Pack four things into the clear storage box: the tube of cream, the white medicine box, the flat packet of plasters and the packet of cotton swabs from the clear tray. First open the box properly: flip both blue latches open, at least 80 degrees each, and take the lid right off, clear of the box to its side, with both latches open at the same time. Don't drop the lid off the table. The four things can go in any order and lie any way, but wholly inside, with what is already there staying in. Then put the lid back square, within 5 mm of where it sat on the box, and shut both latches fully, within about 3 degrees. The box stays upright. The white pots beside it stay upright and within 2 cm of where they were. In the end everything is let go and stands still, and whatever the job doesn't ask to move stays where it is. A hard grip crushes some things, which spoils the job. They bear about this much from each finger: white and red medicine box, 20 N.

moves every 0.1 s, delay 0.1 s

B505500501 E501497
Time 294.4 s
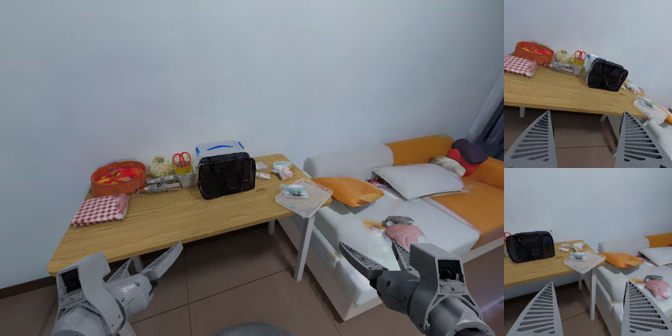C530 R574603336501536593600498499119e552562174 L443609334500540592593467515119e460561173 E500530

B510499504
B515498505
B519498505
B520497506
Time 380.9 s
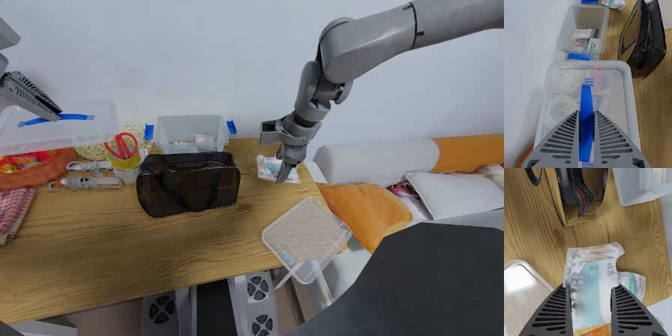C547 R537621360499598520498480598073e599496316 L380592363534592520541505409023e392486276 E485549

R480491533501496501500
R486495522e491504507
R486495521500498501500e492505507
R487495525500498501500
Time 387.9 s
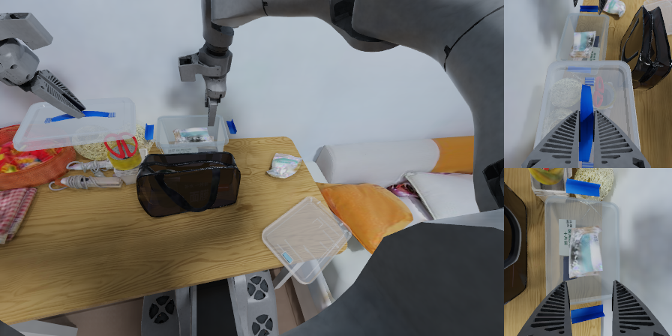C547 R478606406488597523474475593076e549512333 L396592371534592520539505408023e396484280 E485549

R522500509501499500494 L521502509
R521499510500500500494e516504501 L520503510
R528499513500499500494e520505500 L527502514500501500500
R535503512500499500494 L534502516
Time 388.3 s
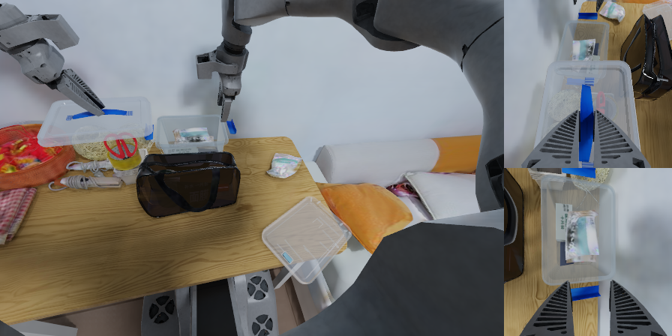C547 R489604411488596524474474593066e558512333 L406592376535592518537505407023e401483284 E485549

R522505506500499500494 L520503509
R520502507499500501494 L520503509500502500500
R524501510499499502494 L528503513
R532502513500500502494 L533503516500502500500
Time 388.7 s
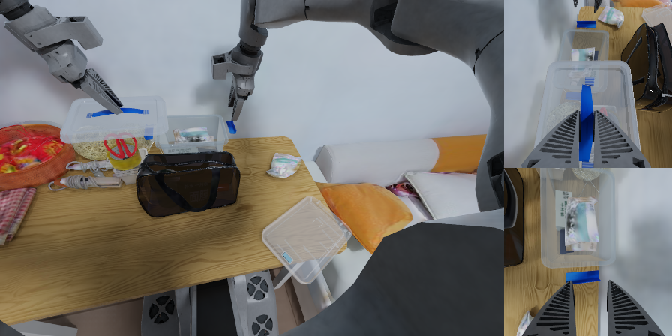C548 R498608417486596522473475593057e566515337 L417595383535592519536505407023e407486290 E485549

R521502508500500501494 L520503509
R511502504499499505494 L520503510
R509502503498499510494 L527502514499501500500
R511504502497500512494 L533502516
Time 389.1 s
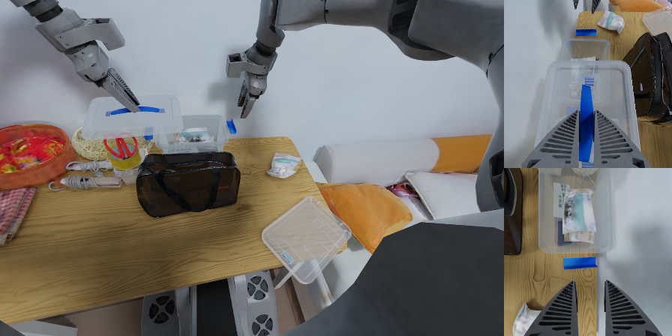C548 R504607420479595521475473593047e573517335 L427595389535592518534505406023e412487294 E485549

R507506499497500508494 L520504509
R505506500497500508494 L520504509500501500500
R504506500497500511494 L527502514500502500500
R509507499496500512494 L533502516
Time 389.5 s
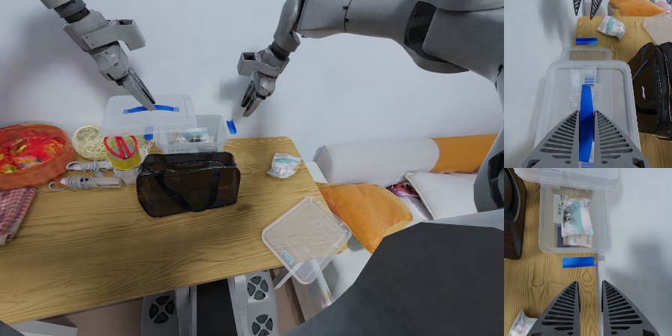C548 R506608421466592518479474594038e580520334 L436595394536592517532505405023e419489299 E485549

R506506499498500507494 L521504508
R506507499498500507494 L521505508499501500500
R504506499497500511494e509520495 L527504513500502500500
R508508499496500512494 L534506515
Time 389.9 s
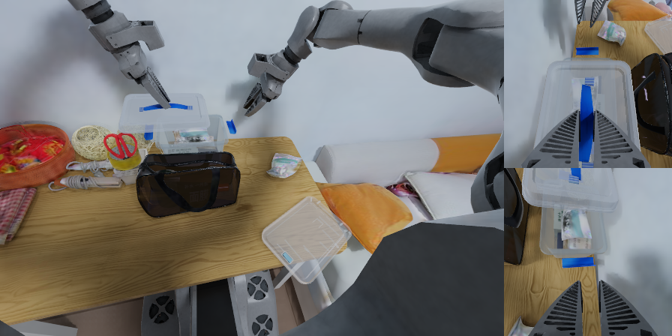C548 R508608422456588516482474595029e584524332 L445596398536592517531505405023e426492303 E485549

R508511497497500507494 L521505508
R503508497498500502494 L520512507499501500500
R499503498499499500494 L522516510
R498502498500499500494 L519515507
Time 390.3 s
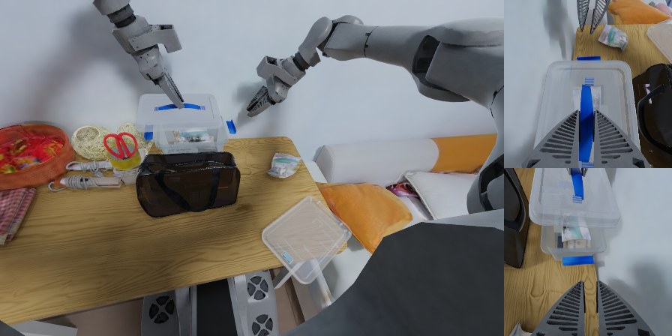C548 R511609422449585513484476596019e586529331 L455599404536592516529505404023e435499307 E485549

R498503498500499501494 L512517503
R499503498500500501494 L509517502
R500502499500500500495 L508517502
R500501499500500500495 L506514503
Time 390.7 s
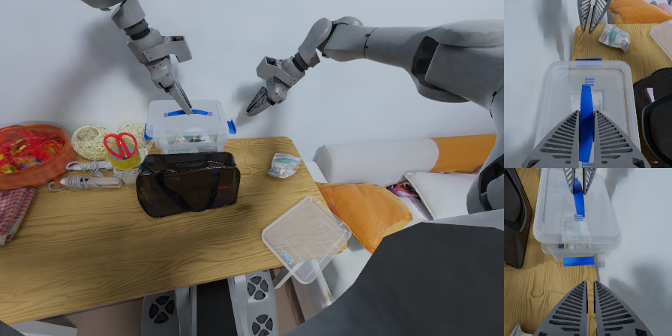C548 R510610421449585513484475596010e586529331 L459605405536592516529505405023e440505309 E485549

R500501500500500500495 L505511501
R500501500500500500495 L504509499
L502508499
L501507500
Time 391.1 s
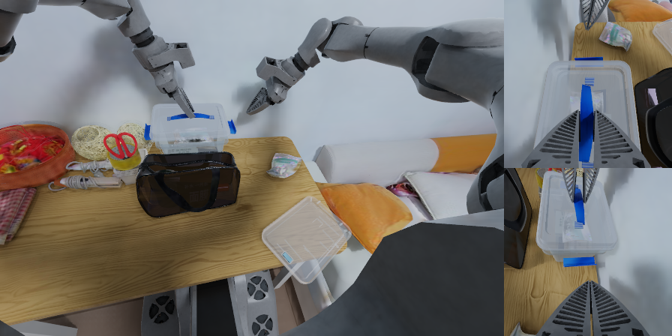C548 R510610421449585513484475596000e586529331 L460608406536592515529505404023e442509310 E485549

L501506500
R500500500500500500507 L501506500
L501506500
L501505500
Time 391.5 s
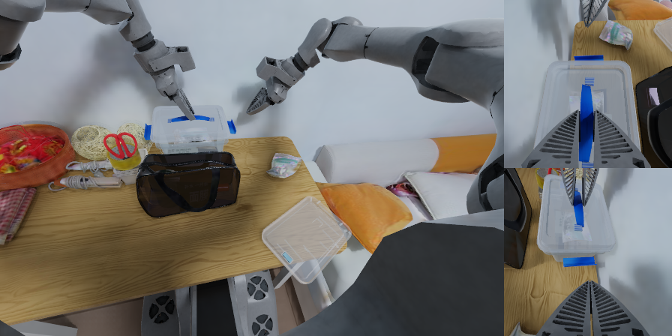C548 R510610421449585513484475596000e586529331 L460611406536592516529505405023e443511310 E485549

L501503500
hold
hold
hold
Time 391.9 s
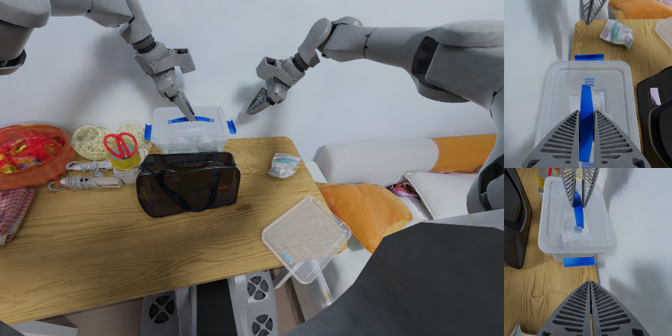C548 R510610421449585513484475596000e586529331 L460612406536592516529505404023e443512310 E485549

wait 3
L501503499
L502507499500499500500
L500507500
L498505501
L497504501
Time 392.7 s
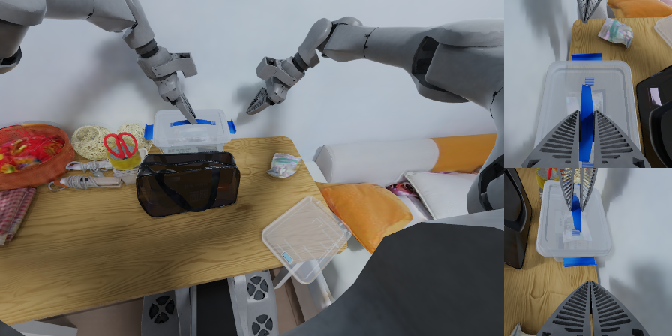C548 R510610421449585513484475596000e586529331 L461614405536592516529505404023e442511310 E485549

L499506500
L499506500
L499506501
L499504501
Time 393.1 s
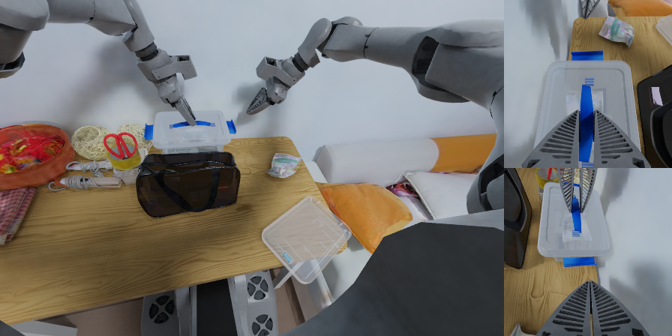C548 R510610421449585513484475596000e586529331 L461616405536592516530505405023e442513310 E485549

L500503500
hold
hold
hold
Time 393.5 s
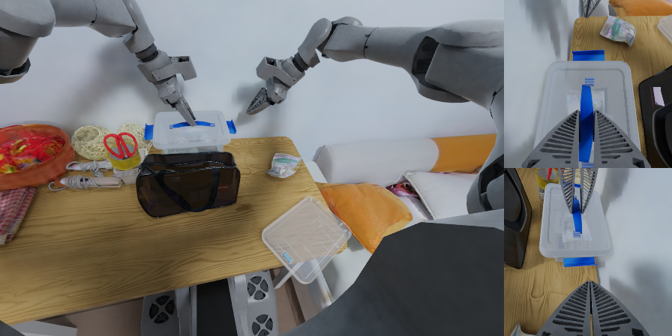C548 R510610421449585513484475596000e586530331 L461617406536592516530505405023e443514311 E485549

hold
R494508501498499500490 L500500499500499500515
R487515502496498501500 L500500499500499500515
R483520500496498502500 L497497500500499500509e501499500
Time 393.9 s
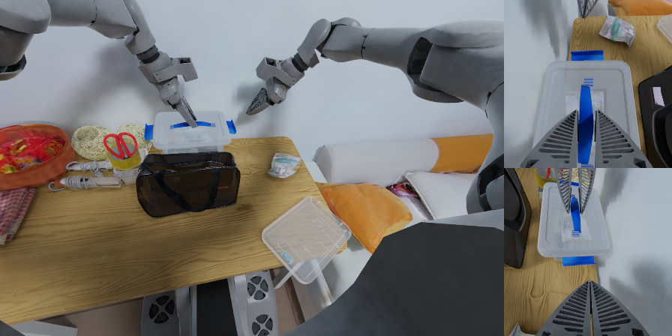C548 R509611422449585512484477596000e583531332 L461617405536592516529505405032e442513311 E485549

R484523499496498502500 L498496502e502501500
R487522497497498501500 L503488503
R488521496 L502485501
R491519496 L492478499
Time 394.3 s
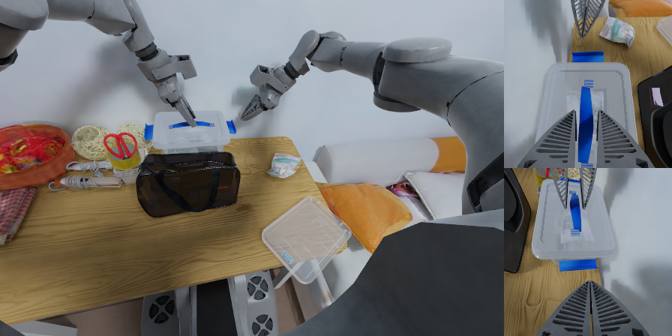C548 R505619422447585507482480596000e572538334 L461615405536592516530505405037e442511310 E485549

R492518497 L485472497
R492516498e496508499 L473482495501498499500
R492514497e498506499 L466496493503498499500
R493507501e498506499 L465501492504498498500e453483486
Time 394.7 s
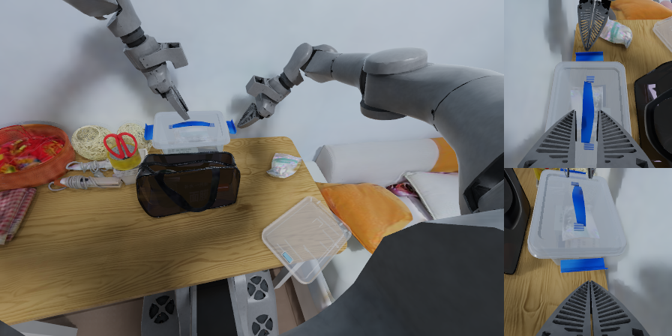C548 R502627421447585506482481597000e568542333 L452609403536591518531506405037e433503308 E485549

R494506500 L466502492504498498500e455489485
R495508498e500506498 L463506491503497497500
R495506498 L466506491503498497500
R495506498e502505499 L466506492504498498463
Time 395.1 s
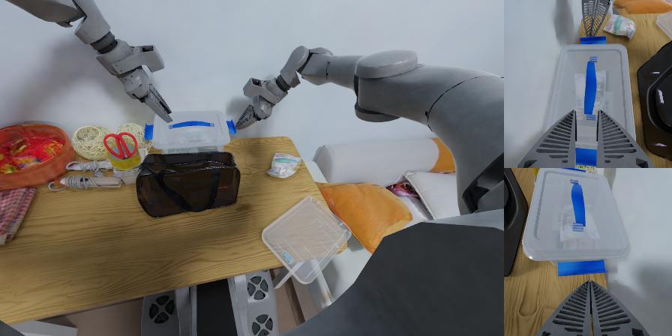C548 R500629421447585507482481597000e566543333 L440610400538590522533509406037e420500303 E485549

R494506498e502504499 L467506492504498498463
R494506498 L468505492503498498484
R494503499e502504499 L468506493504498498500
R494503498e503504499 L468508492504498498500e473509485
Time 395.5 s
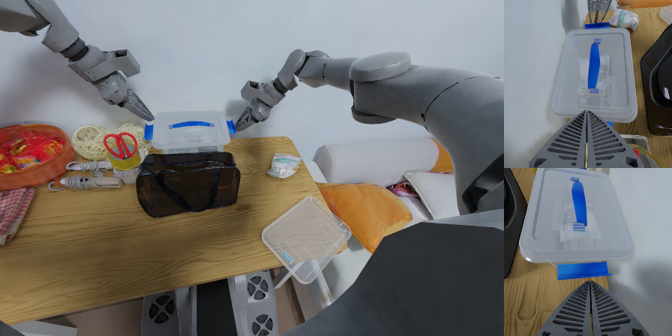C548 R499631420447584507482481597000e565544333 L426613397539588527536513407000e411502299 E485549

R495506497e503505499 L469509491503498497500e475511485
R500507498 L479522492502498497500
R501504499 L490530495
R501502499e504501499 L499524498501499499500
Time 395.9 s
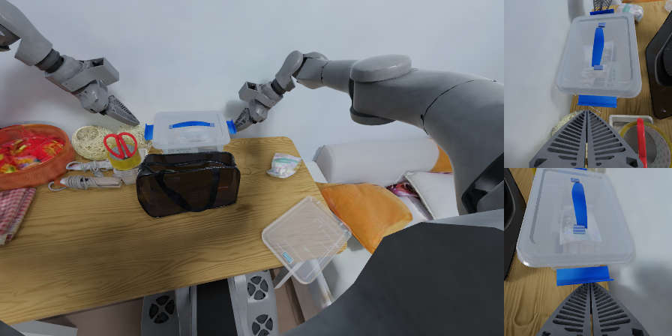C548 R497632420446584507482481596000e565545333 L414621394540586532538516409000e404508295 E485549

L505518501
L510515502
L512514503
L511511503
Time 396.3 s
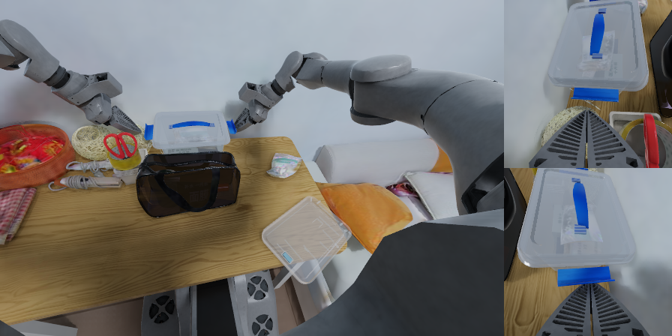C548 R497632420446584507482481596000e565545333 L415628395540586532539516409000e404512296 E485549

L509507502
L509504502
L509503503
L508504502
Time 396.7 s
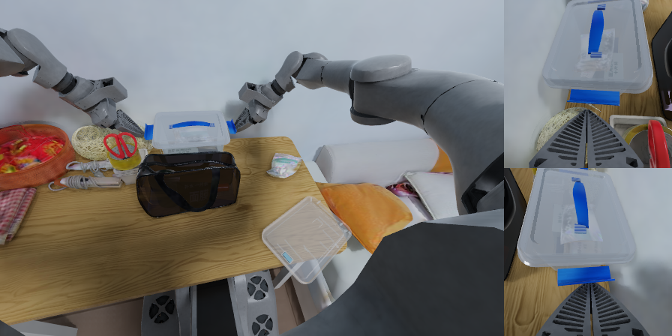C548 R497632420447584507482481596000e565545333 L417630395540586532539516409000e405514297 E485549

L507504501
L507505501
L507506501
L506504501
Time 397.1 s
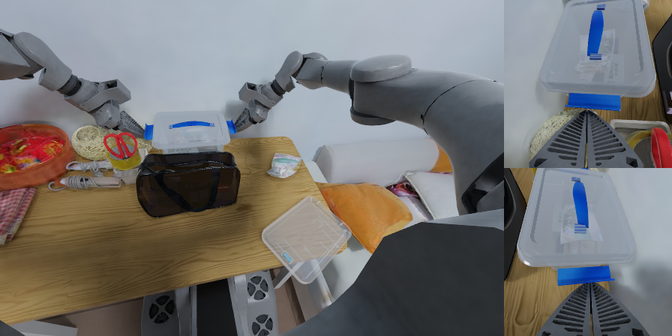C548 R497632420447584507482481596000e565545333 L419632396541586532538516409000e406515298 E485549

L504501501
L504500501
L504499501
L503499501
L503499501
L504499501
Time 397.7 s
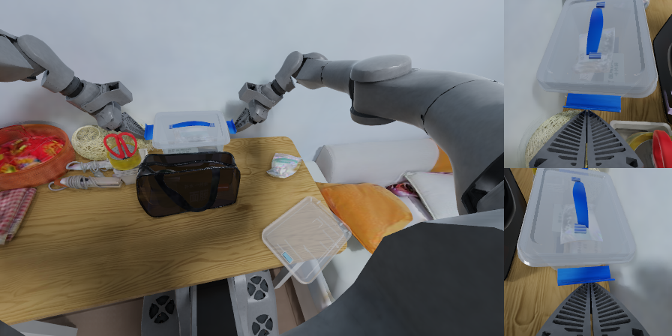C548 R497632420447584507482481596000e565545333 L419633396541586532539516409000e406516298 E485549

L502499501
L500498502
hold
hold
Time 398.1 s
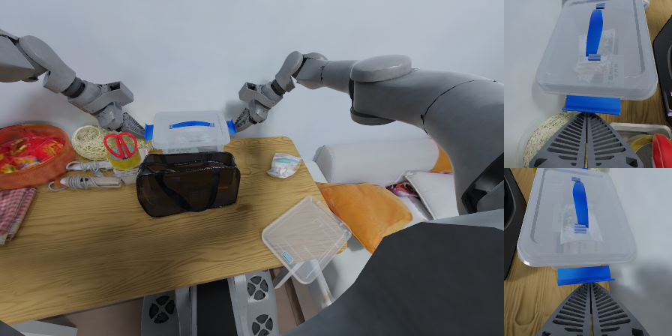C548 R497632420447584507482481596000e565545333 L420633396541585532539516409000e406515298 E485549

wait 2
R499495500e508493501 L500495500
R499490500e512489502 L500490500
R497482503 L500488500
R498484503 L499489499
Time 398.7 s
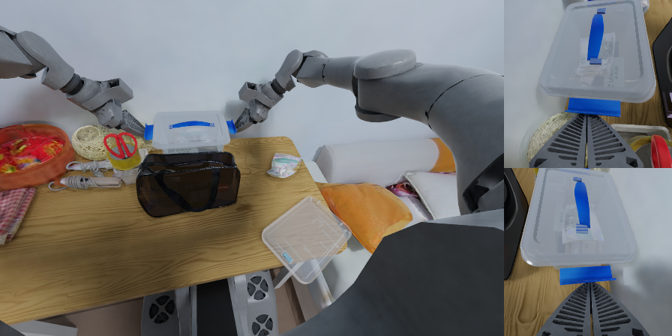C548 R497631419447585506481481596000e567543333 L420630396541585533539516409000e406514298 E485549

R499485503 L500489499
R498485502 L500489499
R497486501 L501490499
R497487500 L501491499
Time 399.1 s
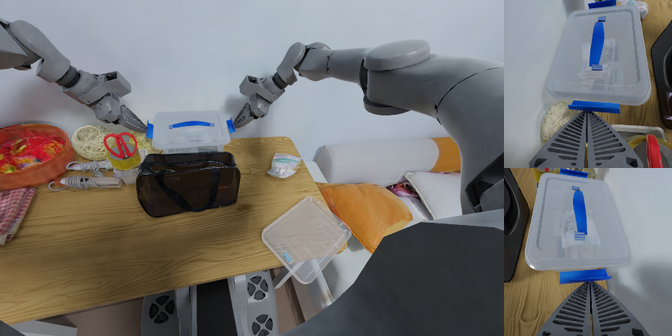C548 R497626419447585506481481596000e569539334 L420625397541585533539516409000e405510297 E485549

R496488500 L502492499
R495489500 L503492499
R494491500 L505494500
R493493500 L505496501
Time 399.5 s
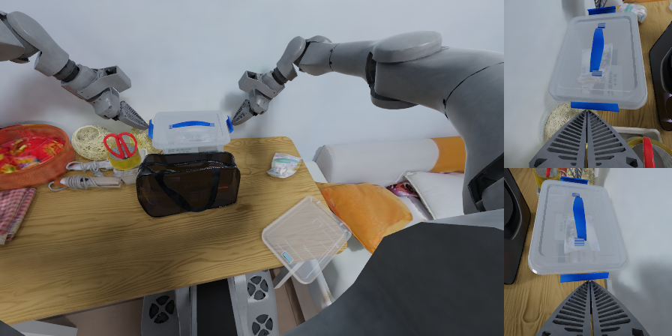C548 R496622419447585507481481596000e571536334 L421622397541585533539516409000e405507296 E485549

R494495500 L504498501
R493496499 L505499501
R492496498 L507500501
R492496498 L507500501
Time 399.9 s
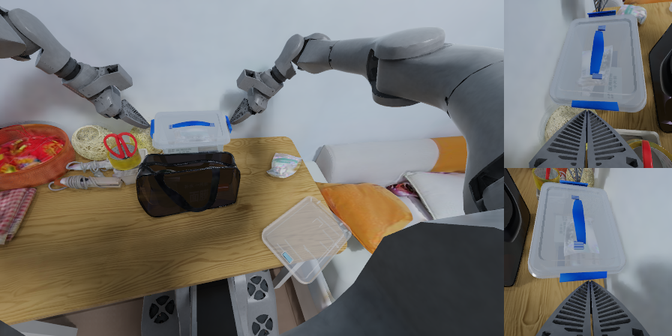C548 R494622419448585507481481596000e571535334 L423621397541585533539516409000e405507296 E485549

R493496499 L507499501
R495496500 L505499501
R495497499 L504499501
R495497499 L504500501
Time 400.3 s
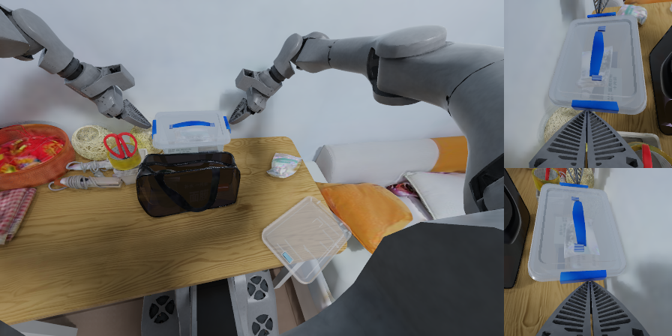C548 R494622419448585507482481596000e571535335 L423621397540586533539516410000e405506296 E485549

R495497499 L504500500
R495496499 L504500500
R495496499 L504500500
R495497499 L504500500
R496497499 L505500500
R502495501 L498497498
R509493503 L491495496
R510476502501500500540 L491477495501501500540
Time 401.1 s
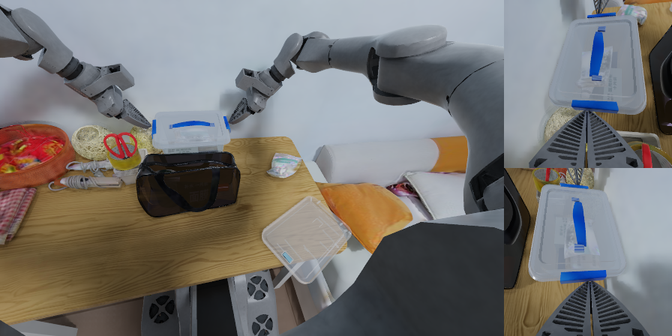C548 R495621419447585506482481596000e573532334 L422620397541585533539516409000e404504295 E485549

R509460501502501500540 L492462494501500502540
R506459497506502495540 L499461493503499509540
R504467492511504490540 L504468492505497515540
R502469487513504488540 L511469490505497517540
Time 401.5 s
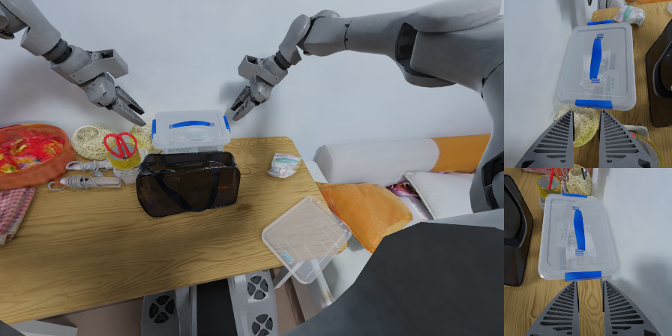C548 R496610417451587512483477596052e580523334 L422610394533587535539521410054e402494289 E485549

R502468485513504487540 L510469489505498517540e500462477
R501469485513503487540e507471495 L510471489505498517540e504468481
R500470485513503487530e500477497 L509475487505497517527
R502483491507502493515 L506484492503499511510
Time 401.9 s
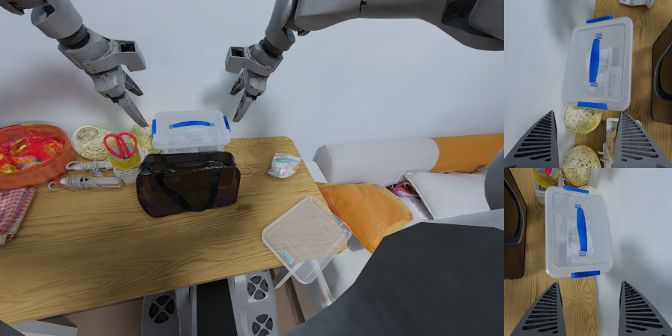C548 R496598410468590530482463591110e586509331 L426599390511590542536536414113e402479281 E485549

R501493498503501498505 L502493497501501504500
R501498502
hold
hold
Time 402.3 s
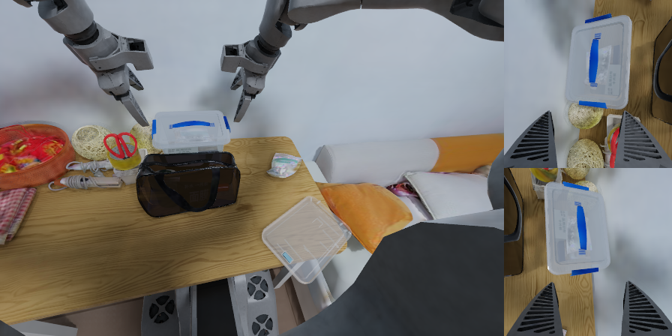C548 R496596409473590535482460590118e586506331 L428596388505590544534540415118e405475280 E485549

hold
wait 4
L494509511497500501460
L487517521495500501460
L489521524494500501460
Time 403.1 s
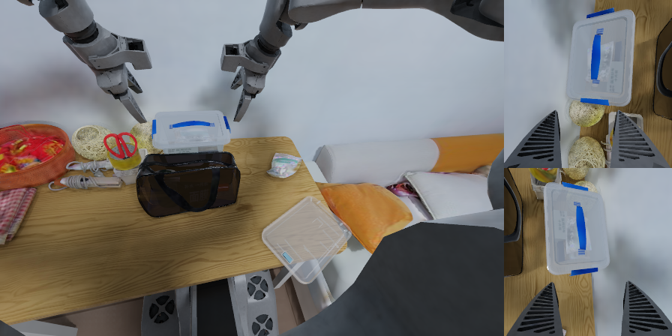C548 R496595409472590535482460590118e586506331 L424598393504591541534537414074e408478285 E485549

L490522523493500501460
L490523525493501501460
L490523524494501500460e522534530
L492525521494501500474e524539529
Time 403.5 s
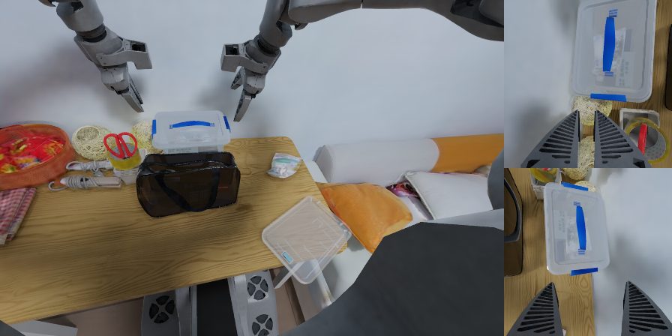C548 R496595409472590535482460590118e586506331 L418604401502594534533531411014e416486295 E485549

L493527517494501501500
L497525515495501501500
L502516508497501500500
L504516504
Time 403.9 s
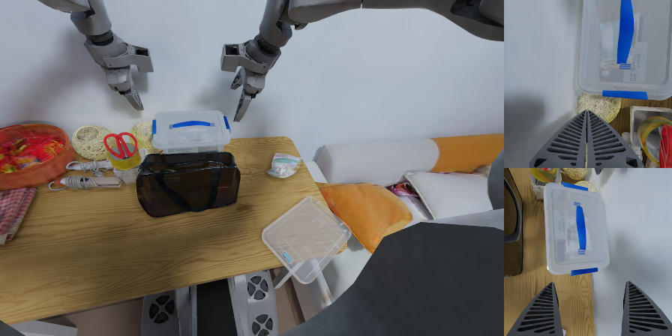C548 R496595409472590535482460590118e586506331 L414613408501596527533525409000e426500305 E485549

L504515503
L504516502
L504510501
L504508500
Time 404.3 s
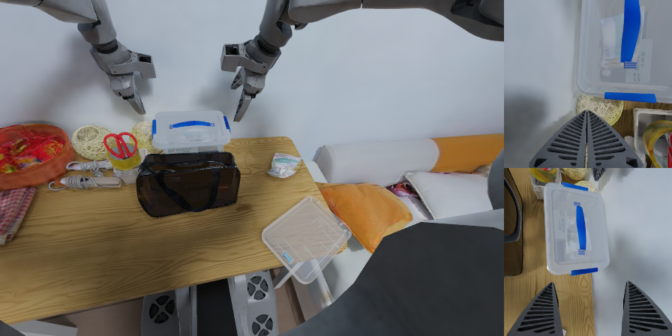C548 R496595409472590535482460590118e586506331 L414617409501596527533525409000e428505307 E485549

L505508500
L505508501
L504507501
L504507501
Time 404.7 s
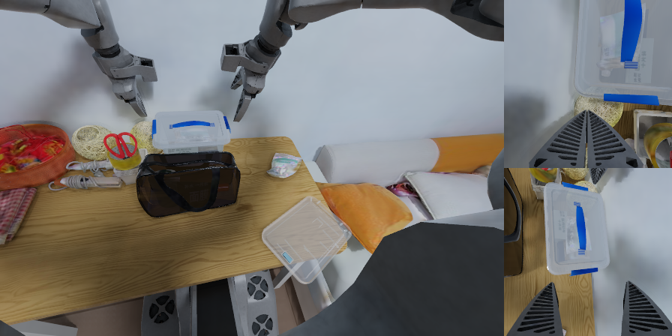C548 R496595409472590535482460590118e586506331 L415620410501596526533524409000e429507308 E485549

L504507501
L504507501
L503505501
L503502501
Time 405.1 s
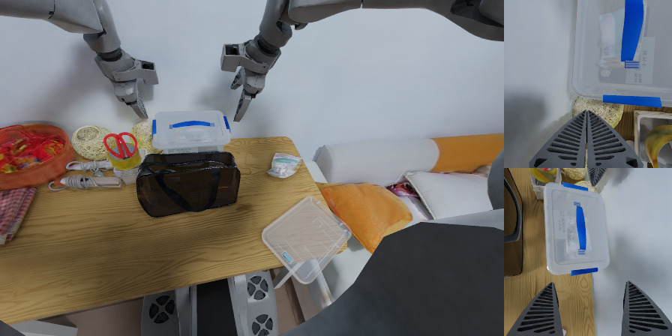C548 R496595409472590535482460590118e586506331 L415622410501597526533524409000e430508308 E485549

L503501501
L503501501
L503501501
L503501501
L502501500
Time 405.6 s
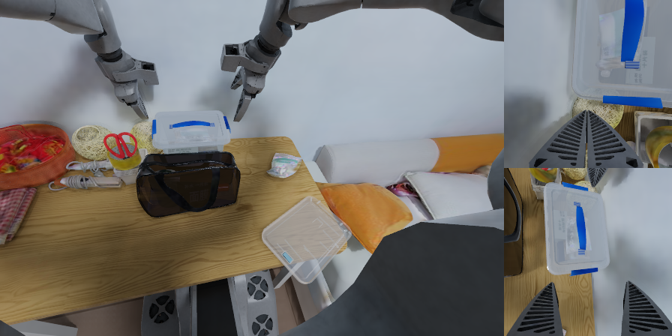C548 R496595409472590535482460590118e586506331 L416622410502596526532524409000e430509308 E485549

hold
hold
hold
hold
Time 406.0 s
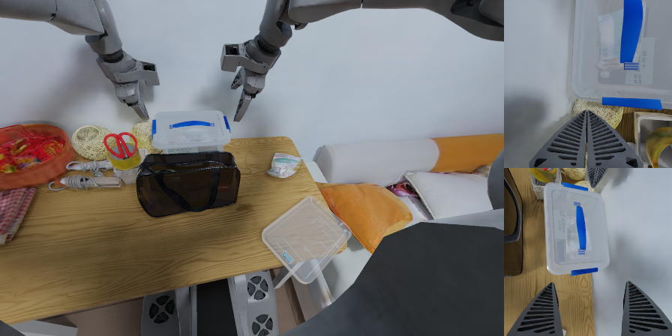C548 R496595409472590535482460590118e586506331 L416622410502596526532524408000e430509308 E485549

L500502500
L500504500
L500506500
L500507500
L501507500
L501507500
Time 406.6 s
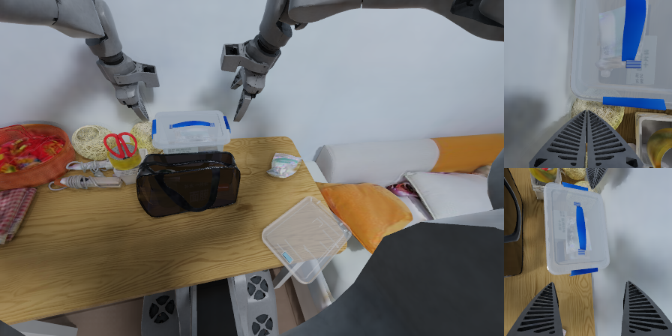C548 R496595409472590535482460590118e586506331 L416624410502596526533524409000e430511308 E485549

L502507499
L502507499
L501507499
L501507500
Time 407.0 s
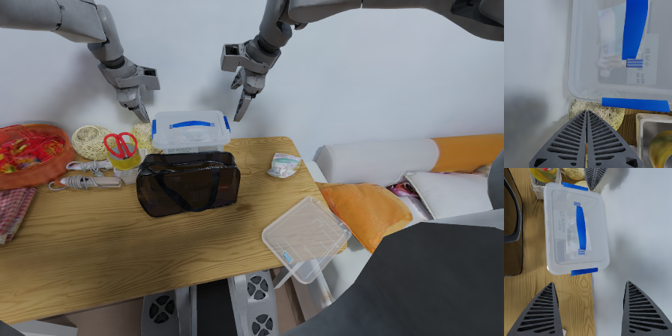C548 R496595409472590535482460590118e586506331 L416626410502596526532524409000e431512309 E485549

L501506500
L501507500
L501507500
L502507499
